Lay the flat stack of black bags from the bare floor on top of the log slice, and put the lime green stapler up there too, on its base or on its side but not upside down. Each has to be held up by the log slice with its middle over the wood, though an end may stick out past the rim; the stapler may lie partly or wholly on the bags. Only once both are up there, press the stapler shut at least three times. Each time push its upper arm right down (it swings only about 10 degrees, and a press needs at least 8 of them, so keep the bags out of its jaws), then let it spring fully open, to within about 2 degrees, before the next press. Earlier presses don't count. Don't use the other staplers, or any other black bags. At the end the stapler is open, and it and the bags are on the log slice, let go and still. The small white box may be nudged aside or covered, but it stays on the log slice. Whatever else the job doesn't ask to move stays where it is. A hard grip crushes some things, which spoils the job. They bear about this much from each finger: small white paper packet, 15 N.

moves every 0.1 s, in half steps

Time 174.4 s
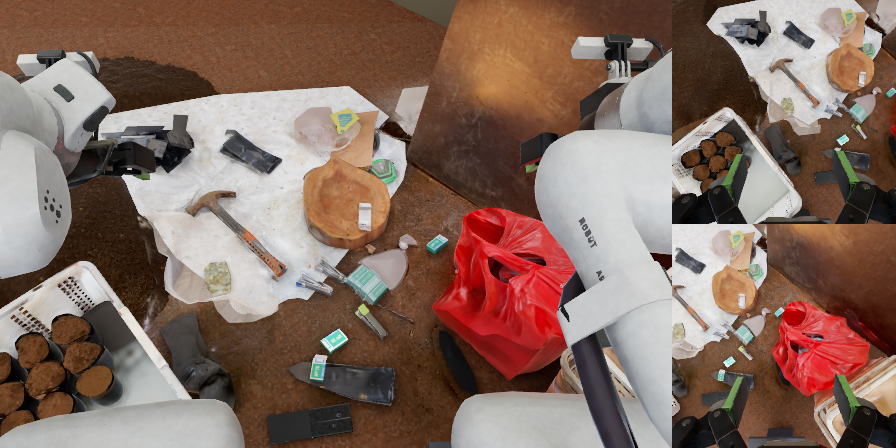C557 R574640367498588548600501502087e562598218 L425641364501587549600496506088e447598215

R486514501498494498490
R472528501498486496490
R442556503494472492491
R414578505493462490500
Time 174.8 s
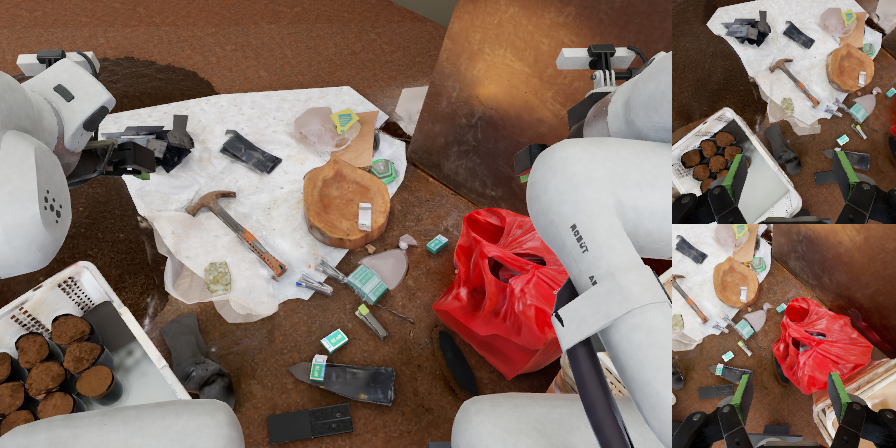C557 R571644367497589546600499509078e564597218 L425641364501587549600496506088e447598215

R390600510491450488500
R374616511489444487500
R368624511489440487500
R367626513487440485500
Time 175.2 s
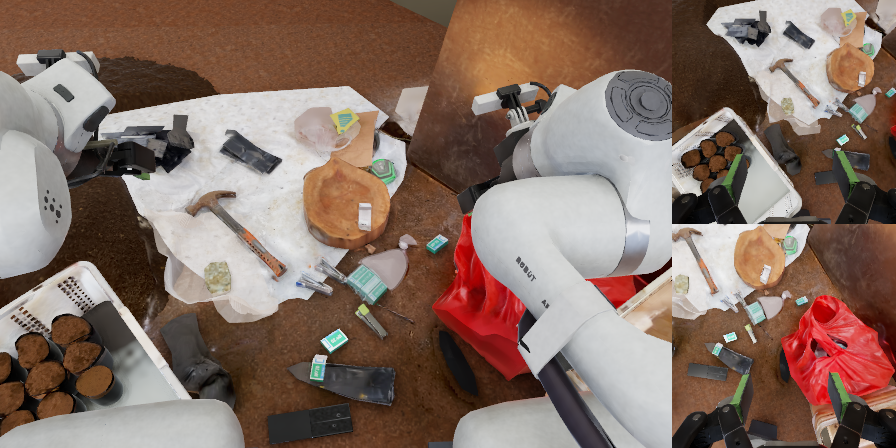C557 R553661367492591540593493536078e572593223 L425641364501587549600496506088e447598215

R369626513487440485500
R369626515485438485500
R370628511485438485500
R370630507485440485500
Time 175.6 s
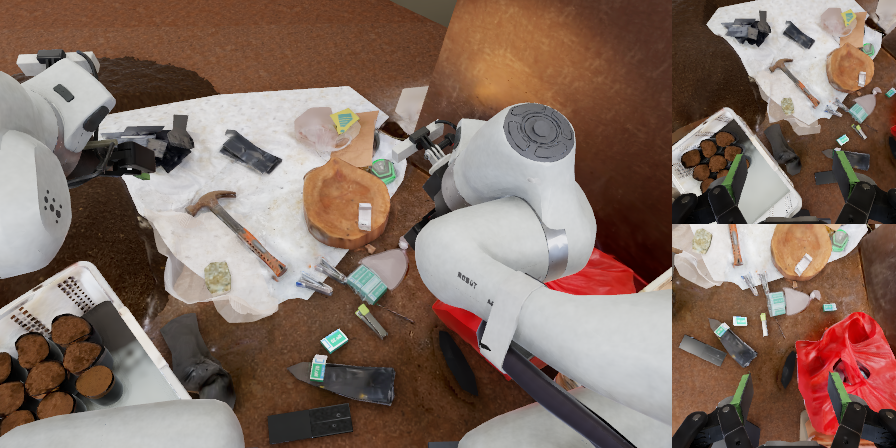C557 R537677367489594532579489561078e577583237 L425641364501587549600496506088e447598215

R372636497485442485500
R375638489485442485500
R379638476485444485500
R382636470485446487500
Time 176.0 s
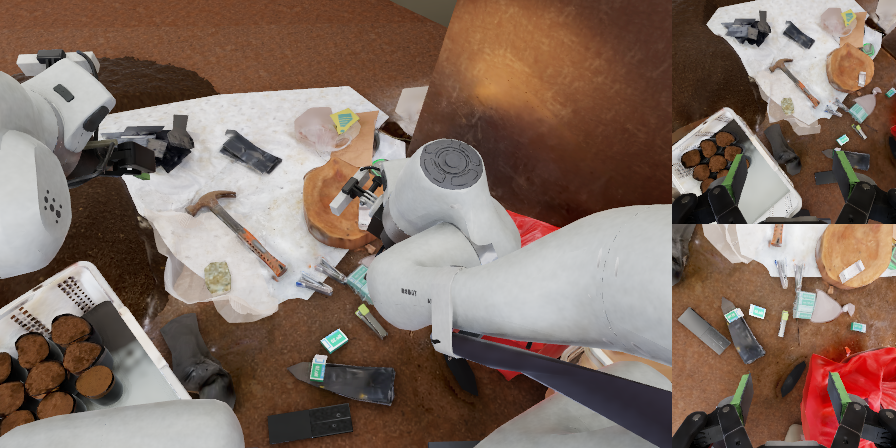C557 R520697364488597523556488582078e572572261 L425641364501587549600496506088e447598215

R388636458485450487500
R393638448485452487500
R400638435487454489500
R404638427487456489500
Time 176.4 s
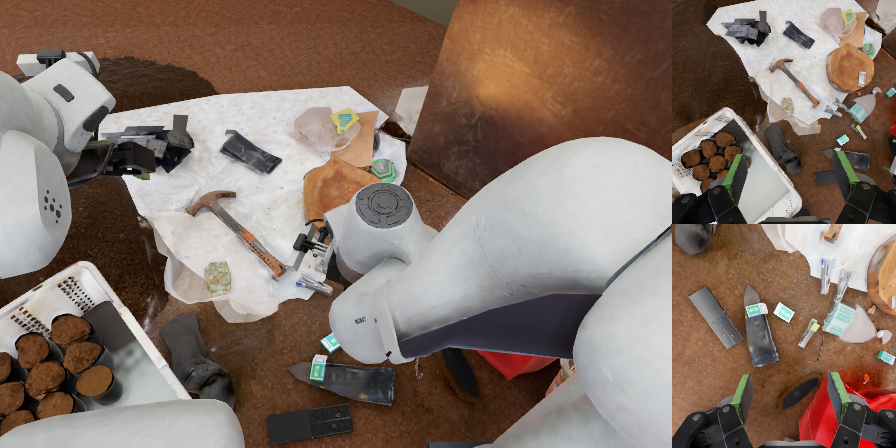C557 R505717355491599513533490594078e558570284 L425641364501587549600496506088e447598215

R408640421489458491500
R410640419489458491500
R411642417489460491500
R413644416489462491500
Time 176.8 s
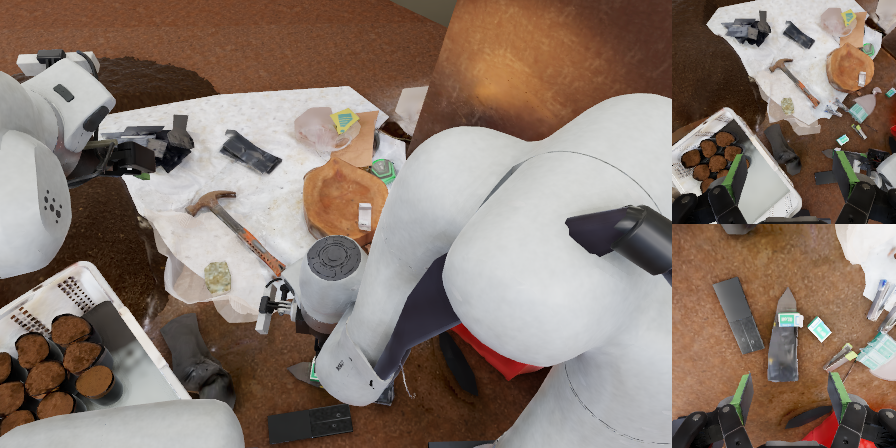C557 R492738339495600505507495600078e538577302 L425641364501587549600496506088e447598215

R424648420491464490500
R430652422493466490500
R448650427496474492500
R462646434498480494500
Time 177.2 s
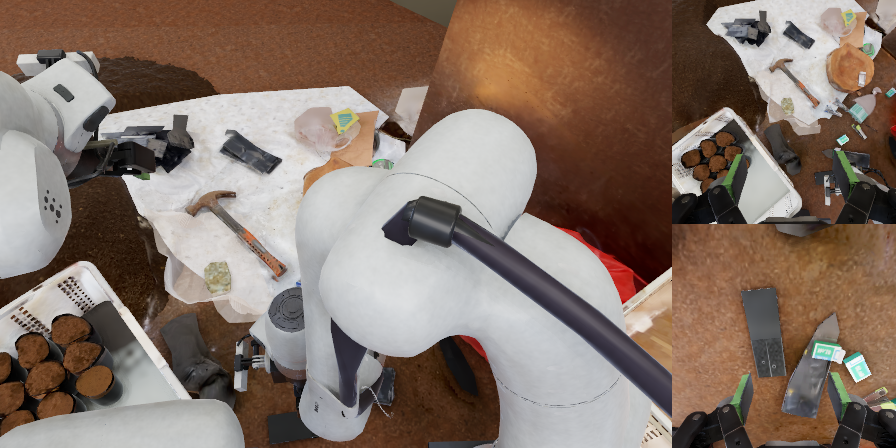C557 R483759326499600500490500599078e516591309 L425641364501587549600496506088e447598215

R483628449500488496500
R498612460500494498500
R505584476
R505560486
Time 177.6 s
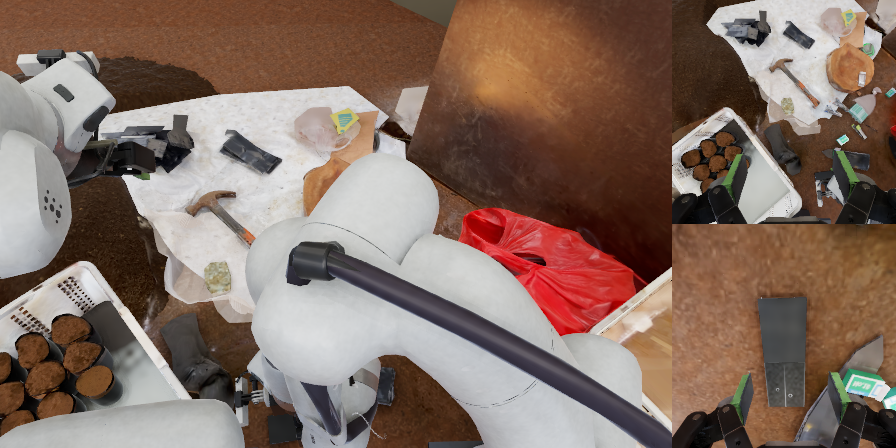C557 R483775318501600498484502599078e501606310 L425641364501587549600496506088e447598215

R502534496
R498514500
R496502502
R494498502
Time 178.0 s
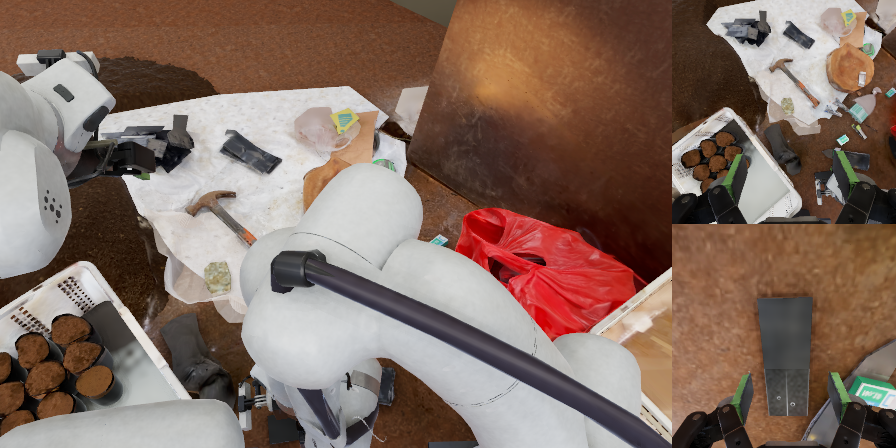C557 R483778318501600498484502599078e499610310 L425641364501587549600496506088e447598215

R496496502
R496498500
hold
hold
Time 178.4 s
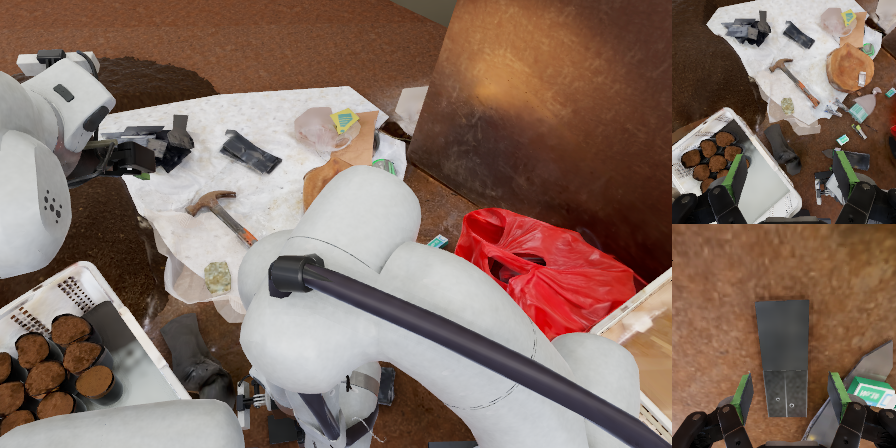C557 R482778318500600499485501599078e498610309 L425641364501587549600496506088e447598215

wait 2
R504500500
R504500500
R504500500
R504500498
R504500498
hold
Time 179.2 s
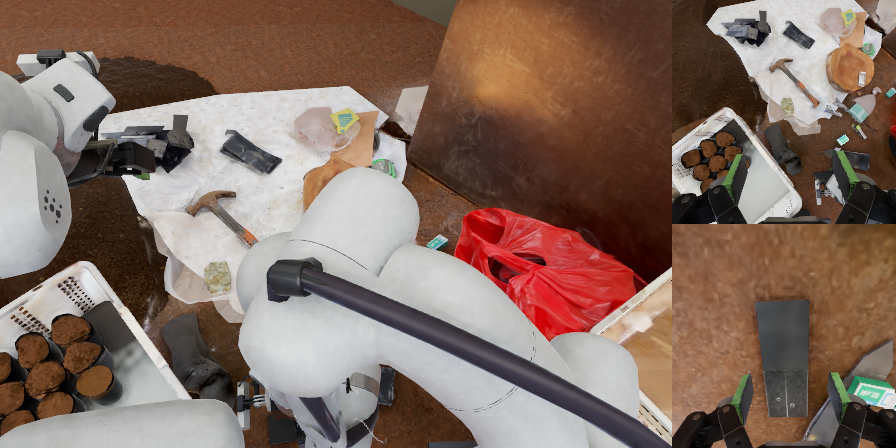C557 R482778318500600500486500599078e498610309 L425641364501587549600496506088e447598215

hold
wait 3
R502504500
R504510500
R506512500
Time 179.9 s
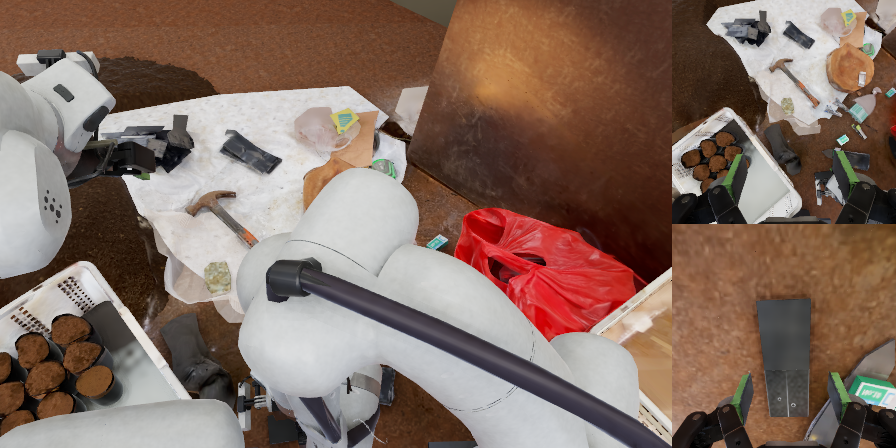C557 R483778318500600500486500599078e498610309 L425641364501587549600496506088e447598215

R508516500
R508518500
R504516502
R502518502
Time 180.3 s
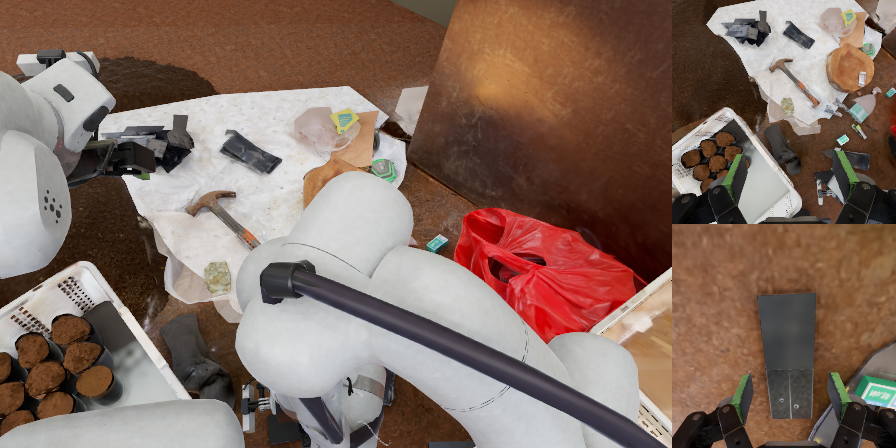C557 R485780317500600499486501599078e497612309 L425641364501587549600496506088e447598215

R500520502
R498520504
R496522504
R494524506
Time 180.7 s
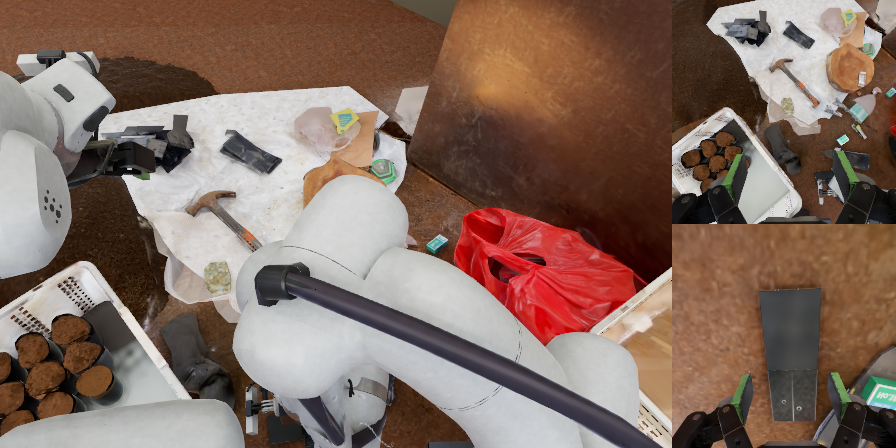C557 R486782316500600499486501599078e496614310 L425641364501587549600496506088e447598215

R492522506
R492524506
R490524507
R490522507
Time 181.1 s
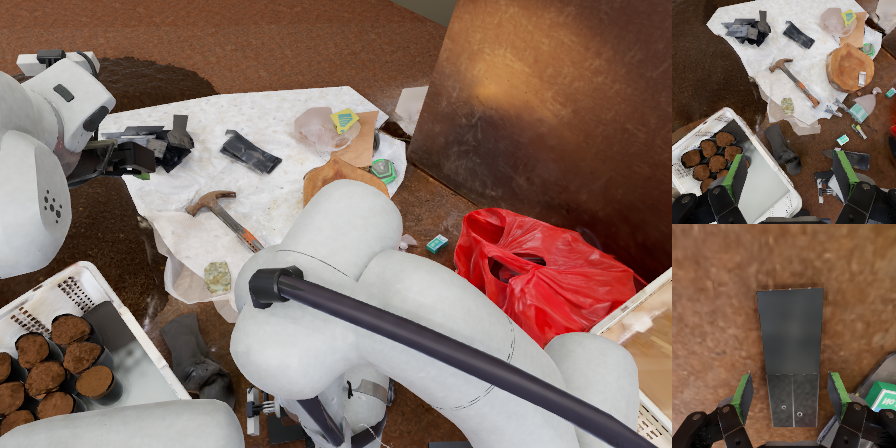C557 R486784316500600499486501599078e495617310 L425641364501587549600496506088e447598215

R490522507
R490522507
R490524507
R490524505
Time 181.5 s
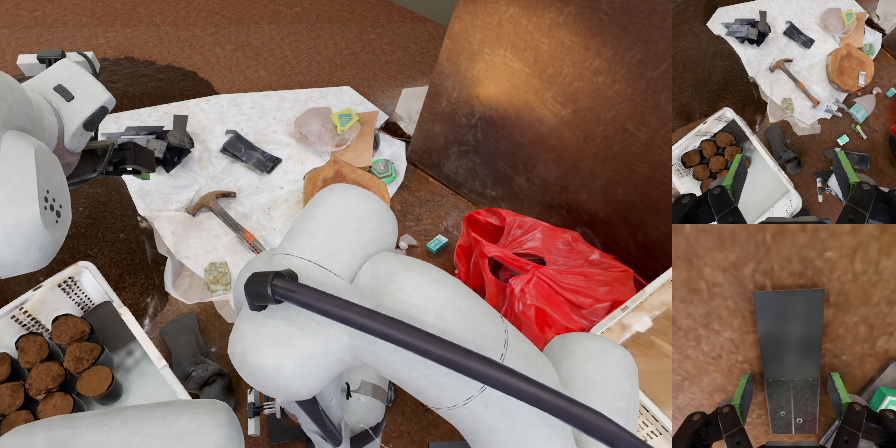C557 R486786317500600499486501599078e494619310 L425641364501587549600496506088e447598215

R490524505
R490524505
R490524505
R490526505
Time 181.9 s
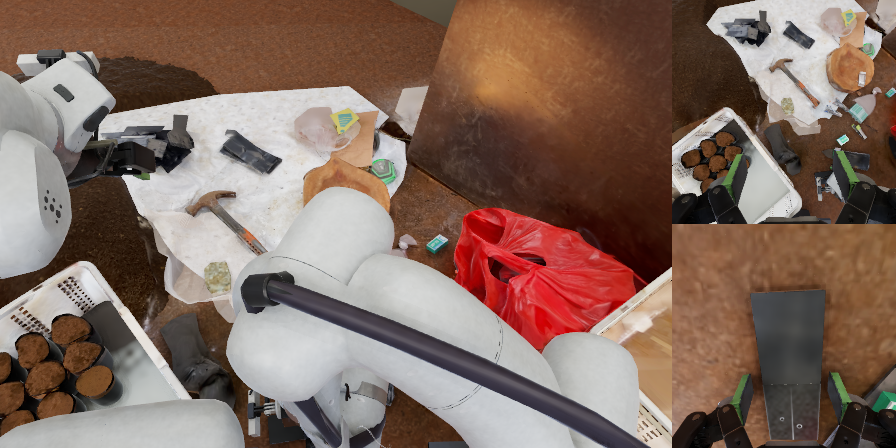C557 R486788317500600499486501599078e493620311 L425641364501587549600496506088e447598215

R500500500500500500500
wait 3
R500494500
R500490500
R500490500
R500490500
R500490500
R500490500
R500490500
R500490500
R500490500
R498490500
R498492500
R500494500
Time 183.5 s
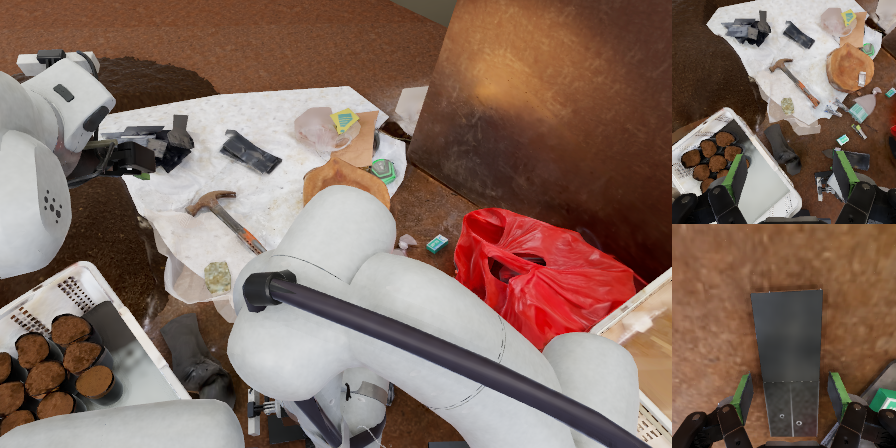C557 R486787317500600499487501599078e494619310 L425641364501587549600496506088e447598215

hold
hold
hold
hold
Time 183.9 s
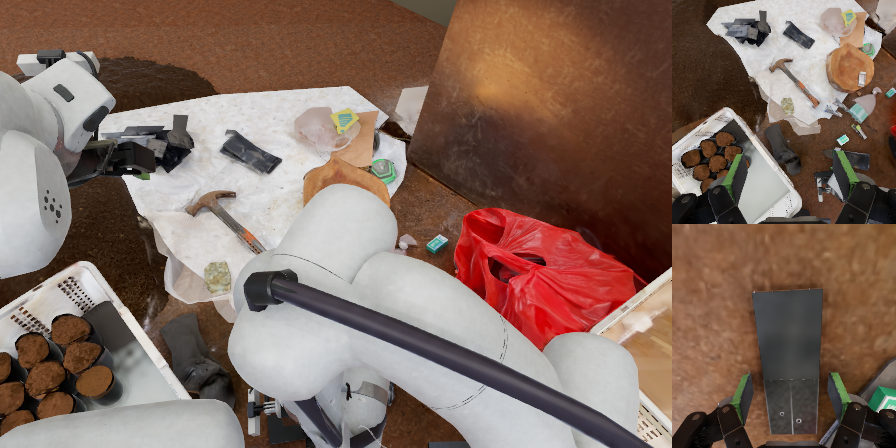C557 R486786317500600499486501599078e494619310 L425641364501587549600496506088e447598215

hold
hold
hold
hold
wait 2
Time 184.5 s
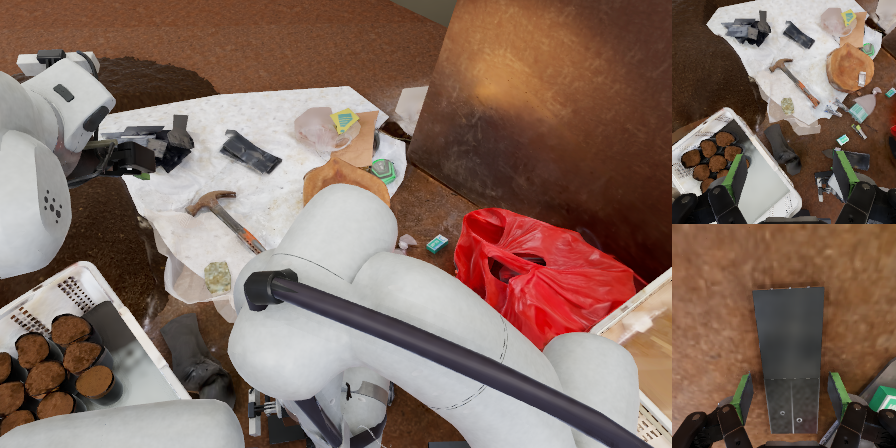C557 R486786317500600499486501599078e494619310 L425641364501587549600496506088e447598215

R496502500500500500460
R496502500500500500460
R496502500500500500460
R496502502500500500460
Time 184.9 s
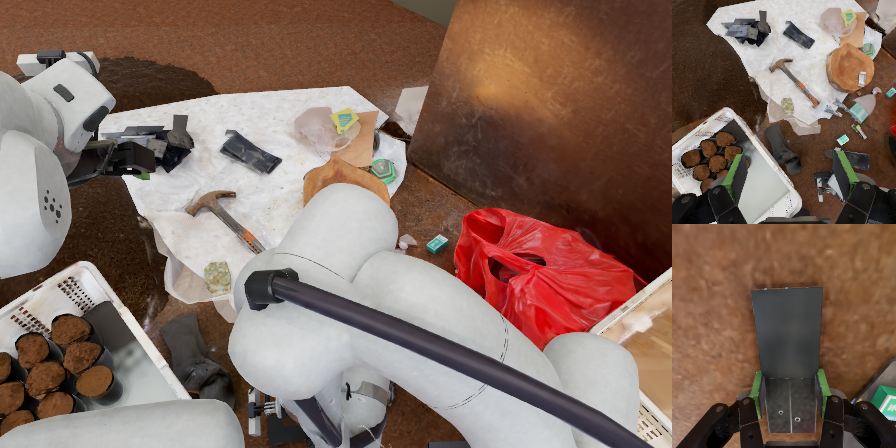C557 R486786317500600499486501599052e494619311 L425641364501587549600496506088e447598215

R496502502500500500460
R496504502500500502460
R496504502500500502460
R496504502500500502460
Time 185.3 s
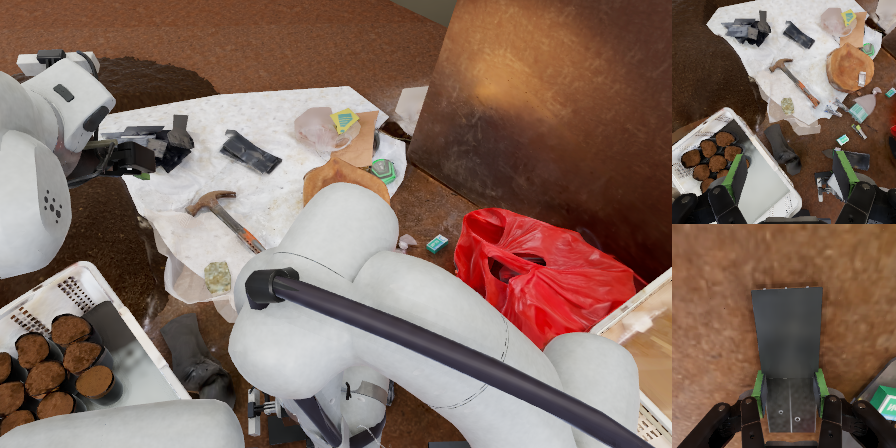C557 R486786317500600499486501599049e494618311 L425641364501587549600496506088e447598215

R496504502
R496504502
R496482502
R496460502
R496418504502502502490
R502380502
R512348507502504498490
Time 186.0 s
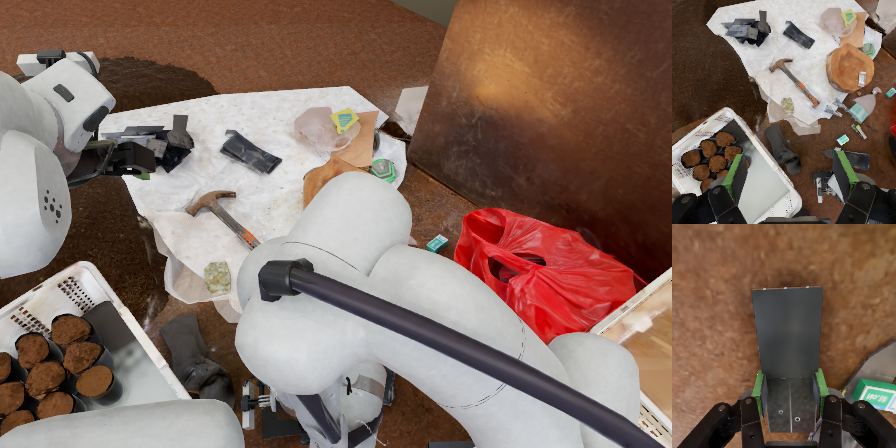C557 R484779319499600500487500599049e499611310 L425641364501587549600496506088e447598215

R519328515502506498490
R528344545502508500490
R534368572502508500490
R540414610502510502490
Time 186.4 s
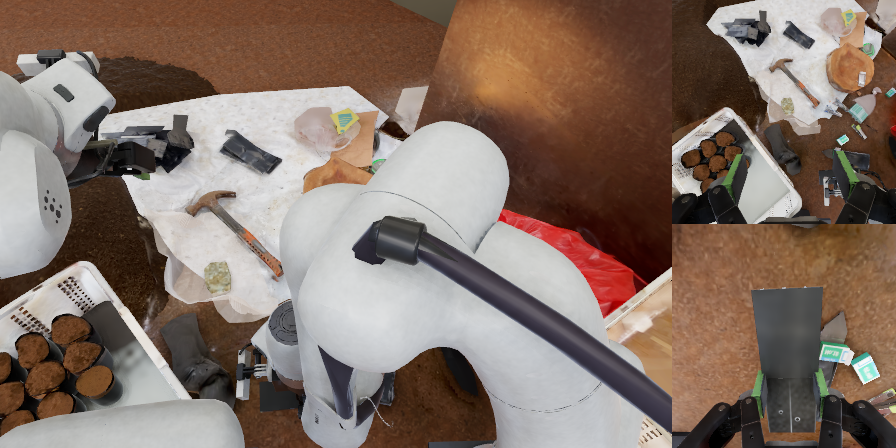C557 R485758327500600502492498600049e515592308 L425641364501587549600496506088e447598215

R541452636502510502490
R538482650502510502490
R530500657504510500490
R521506661504508500490
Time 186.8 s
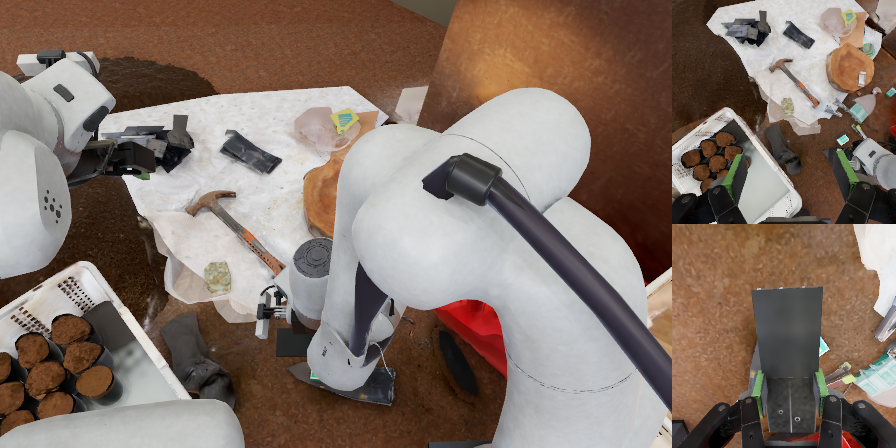C557 R492752351499600503500497600049e528588317 L425641364501587549600496506088e447598215

R513512662504508500490
R511518662504508500490
R511526664504508500490
R513530666504510500490
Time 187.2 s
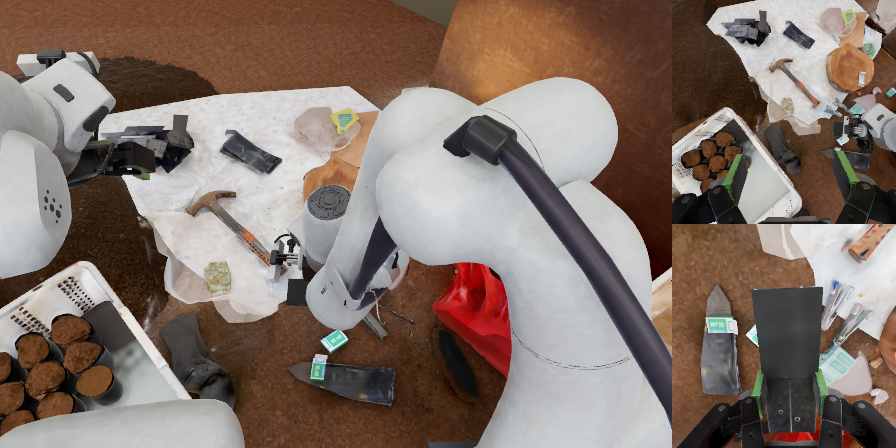C557 R496750376499600506506494600049e534590325 L425641364501587549600496506088e447598215

R511532666504510500490
R509532668504510500490
R509530668502510500490
R507530670502510500490
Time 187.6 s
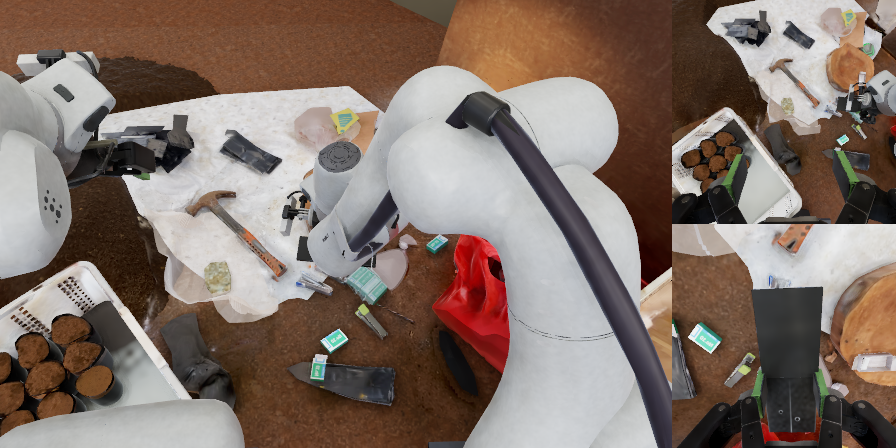C557 R501750401500600509511491599049e538596334 L425641364501587549600496506088e447598215

R507530672502512502490
R507532674504512502490
R507534674504512502490
R505536670502512502490
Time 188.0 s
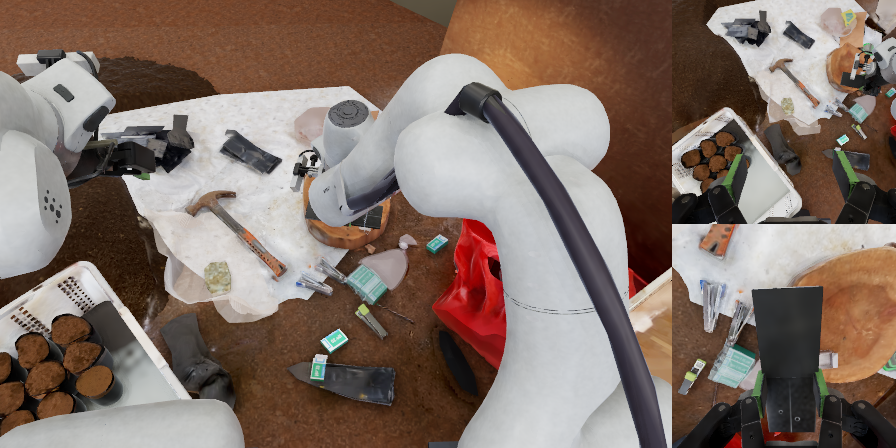C557 R505749426500599511517489598049e541605343 L425641364501587549600496506088e447598215

R505538666502512502490
R502542656502512502490
R502548646504510502490
R497562626504508502490
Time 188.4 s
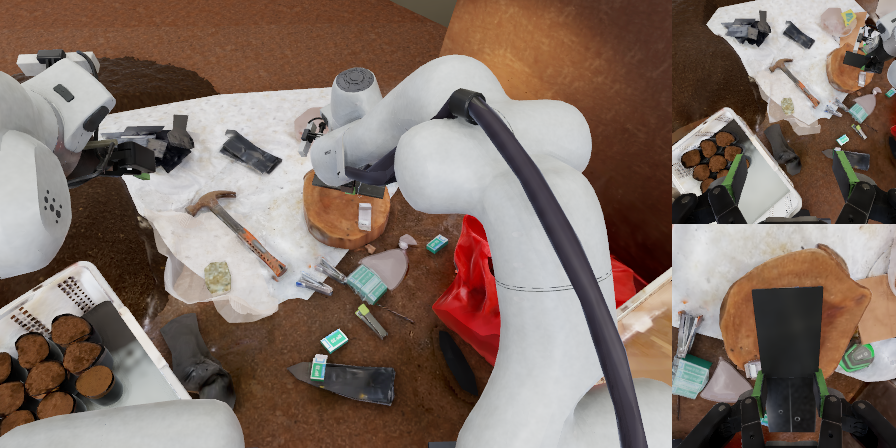C557 R508749445500599512523488597049e542615350 L425641364501587549600496506088e447598215

R496576608502506502490
R492588581
R489594561
R486588541
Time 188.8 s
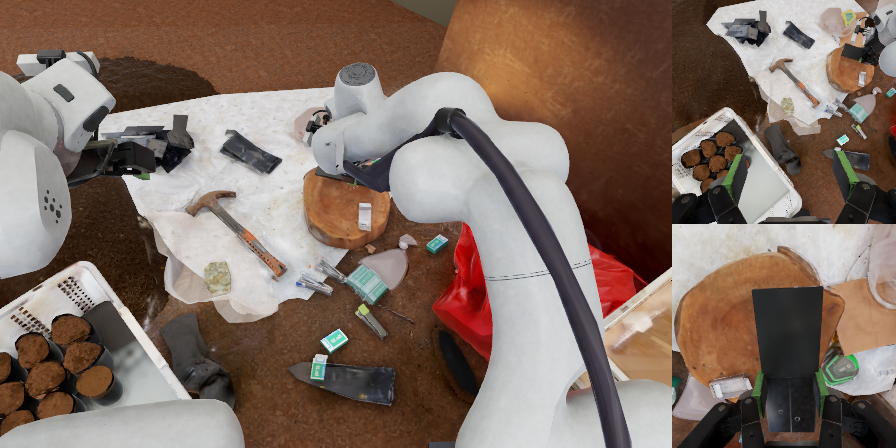C557 R509758458500599513525487596049e543630356 L425641364501587549600496506088e447598215

R485578527
R487562517
R489548513
R488538509
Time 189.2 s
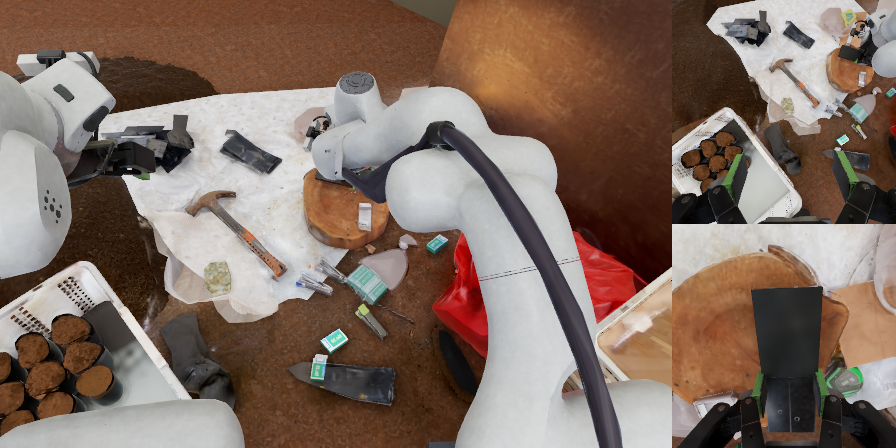C557 R509764461500599513526487596050e542638357 L425641364501587549600496506088e447598215

R488534507
R490534505
R490536503
R490538503
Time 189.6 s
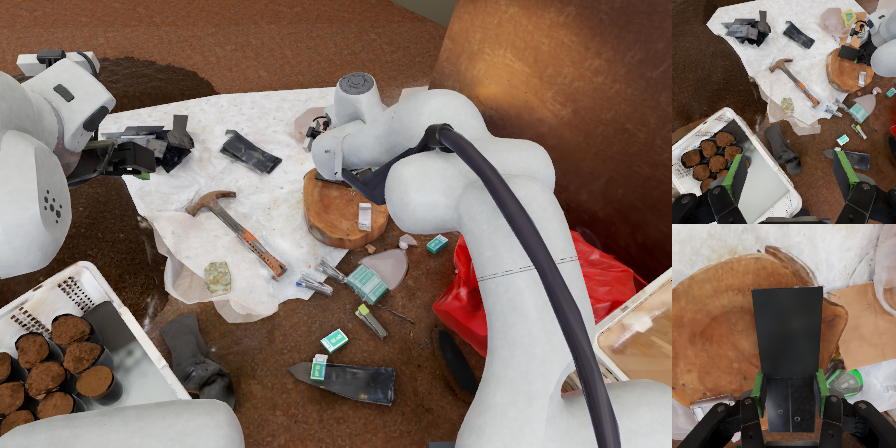C557 R509765461500599513526487596050e542639357 L425641364501587549600496506088e447598215

R490538503
R490536503
R490532503
R490530503
